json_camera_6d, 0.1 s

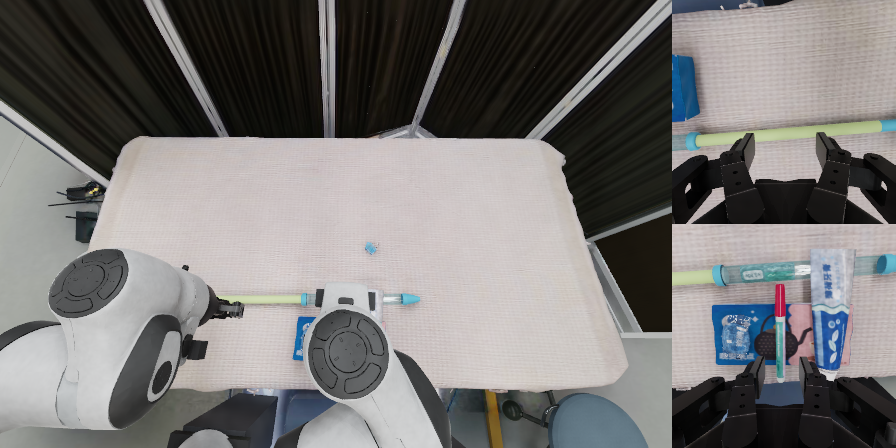R 11 231 542, 0 37 93, 100 6 -3, 32. L -238 177 574, 0 37 93, -100 -6 2, 55. Camera 749, 0 -37 -93
{"right": {"position": [0.011, 0.231, 0.542], "rotation": [0.063, -0.925, 0.374, 0.998, 0.057, -0.026], "gripper": 0.032}, "left": {"position": [-0.238, 0.177, 0.574], "rotation": [-0.067, 0.925, -0.374, -0.998, -0.063, 0.023], "gripper": 0.055}}

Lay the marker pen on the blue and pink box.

{"done": true}
